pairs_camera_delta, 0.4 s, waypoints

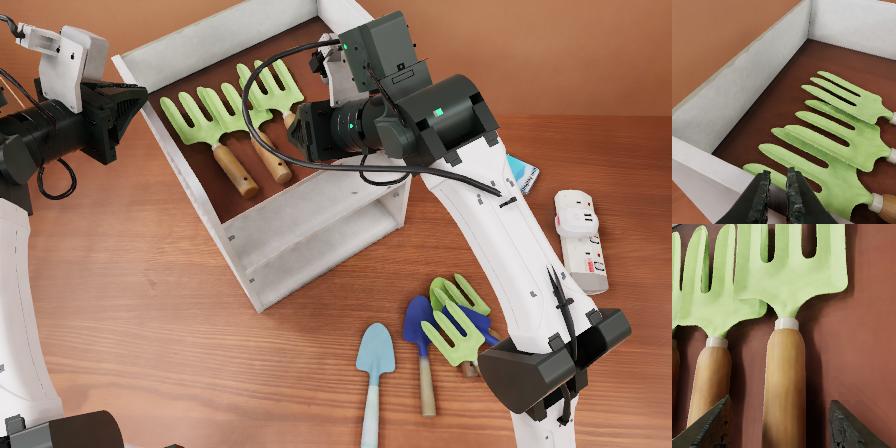R -34 -117 651, -58 -6 81, 80 -22 56, 46. L -242 -153 606, 51 -50 70, 84 46 -28, 7. Camera 861, -3 -48 -87

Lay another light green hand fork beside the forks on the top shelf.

R: position x=+33 y=+30 z=-54 rotation rx=+0.8 ry=-0.3 rz=-0.7 grip=+1 | L: position x=-1 y=+1 z=+6 rotation rx=-1.3 ry=+0.3 rz=-0.2 grip=-1
